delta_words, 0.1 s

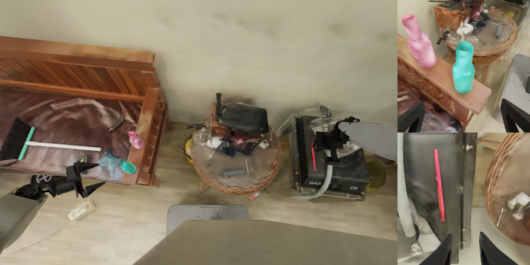R 542 851 267, 1 100 0, -99 1 12, 29. L -391 782 129, 77 48 41, 47 0 -88, 79. Base. Head 0 68. Camera 1115, 0 93 37, 100 0 0

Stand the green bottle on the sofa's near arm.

done
